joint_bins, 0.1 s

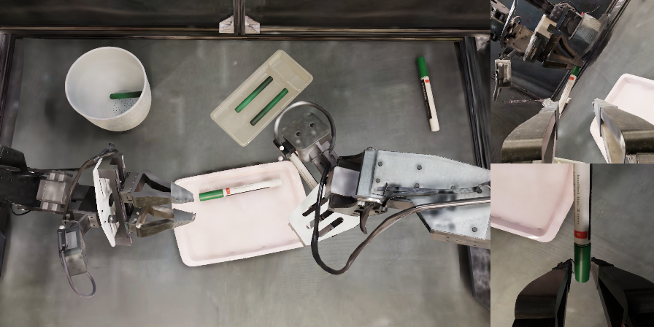R joints -13 2 23 0 65 43, 77 -141 106, -1 -3 -100, 56 -83 1, 14. L joints 31 21 62 38 -85 51, 78 70 131, -13 -99 1, -57 7 -82, 31. Camera -3 -5 703, 25 -1 -97, 1 -100 1

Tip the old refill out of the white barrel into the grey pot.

130 128 126 128 130 115 0 128 128 128 128 128 128 127
